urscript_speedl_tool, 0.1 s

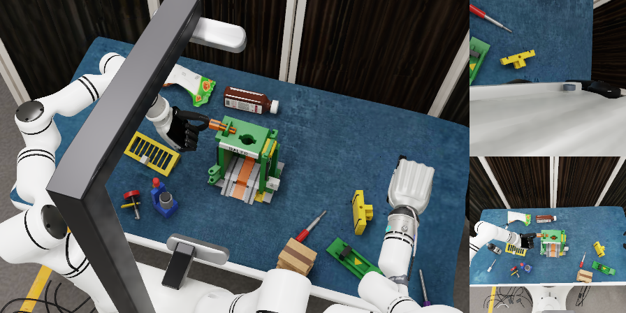R 363 1221 639, -15 84 52, 27 -47 84, 39, tips -14 73 141, -26 129 140, -27 81 80, -45 84 77, -63 89 72. L -63 1296 839, 98 7 21, -8 99 7, 0, tips 11 91 133, 23 109 131, 30 85 81, 49 88 78, 67 93 74. Camera 1502, 0 87 50, 100 0 0

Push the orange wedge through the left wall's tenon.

speedl(in_tool([0.000, 0.000, 0.000, 0.00, 0.00, 0.00]), a=5) # right
rq_move(143) # right
set_thumb([0.000, 0.000, 0.000]) # right
set_index([0.000, 0.000, 0.000]) # right
set_middle([0.000, 0.000, 0.000]) # right
set_ring([0.000, 0.000, 0.000]) # right
set_little([0.000, 0.000, 0.000]) # right
speedl(in_tool([-0.050, 0.009, -0.096, 0.02, 0.03, -0.04]), a=5) # left
rq_move(255) # left
set_thumb([0.000, 0.000, 0.000]) # left
set_index([0.000, 0.000, 0.000]) # left
set_middle([0.000, 0.000, 0.000]) # left
set_ring([0.000, 0.000, 0.000]) # left
set_little([0.000, 0.000, 0.000]) # left
